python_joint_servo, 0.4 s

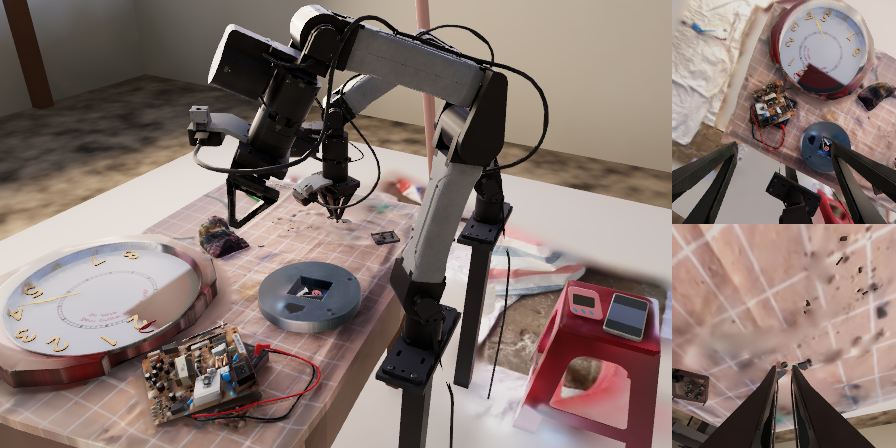R joints 28 112 77 -56 0 -38, 313 -66 29, 0 0 -100, 91 -42 0, 17. L joints 41 77 97 -84 6 11, 222 394 296, 41 20 -89, 47 -88 2, 98. Camera -200 939 644, 39 -77 -50, -89 -45 -1
right.servo_j([0.482, 1.949, 1.351, -0.976, 0.000, -0.657])
right.gripper.move(0.017)
left.servo_j([0.708, 1.338, 1.696, -1.465, 0.111, 0.186])
left.gripper.move(0.098)

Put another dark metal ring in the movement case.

right.servo_j([0.482, 1.977, 1.323, -0.920, 0.001, -0.694])
right.gripper.move(0.016)
